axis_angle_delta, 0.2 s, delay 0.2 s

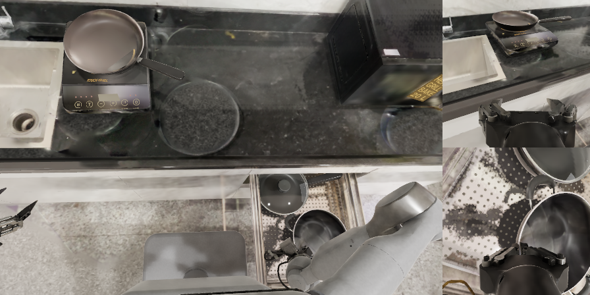R 122 -403 -288, 19 -32 -93, 50 -78 37, 2. L 290 443 92, 73 -32 -61, -38 -93 3, 88. Camera 152 2 846, 33 -10 -94, -4 -100 9

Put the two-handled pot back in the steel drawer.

right position: -1.0 -0.1 -0.7; rotation: 0.12 -0.13 -0.98 0.4; gripper: 0.0
